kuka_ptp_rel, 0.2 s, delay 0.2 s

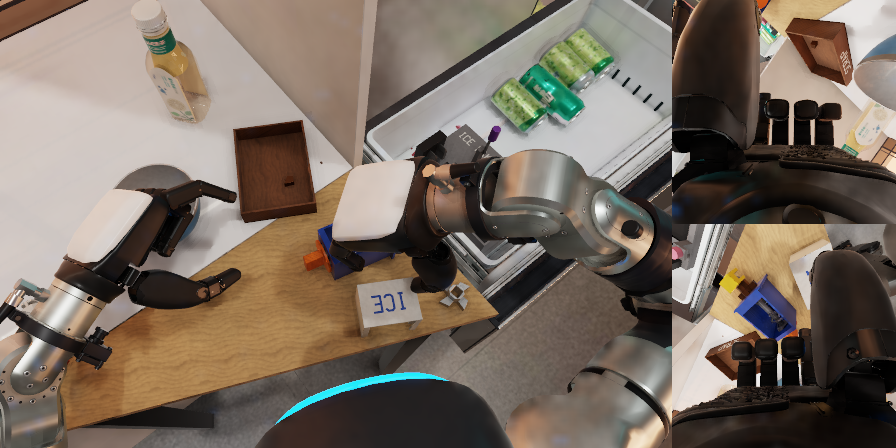R joints -62 -74 19 -31 10 -1 71, 217 -75 135, -40 20 -90, 58 81 -8, 57, tips -66 62 189, -70 138 195, -56 85 122, -74 95 117, -93 101 109. L joints -8 58 12 -10 -13 -20 -34, 304 92 143, 7 -90 -42, -82 19 -55, 76, tips -25 -47 201, -26 -143 207, -29 -83 134, -49 -88 131, -70 -93 128. Camera 72 19 630, 40 -10 -91, -25 -97 0

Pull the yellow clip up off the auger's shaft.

R: PTP_REL {A1 -4.16, A2 2.18, A3 12.65, A4 -1.72, A5 -16.03, A6 14.01, A7 1.43}
R: GRIP(40.5)
L: PTP_REL {A1 -13.57, A2 -1.22, A3 -9.84, A4 0.76, A5 5.78, A6 -3.11, A7 -5.38}
L: GRIP(66.4)
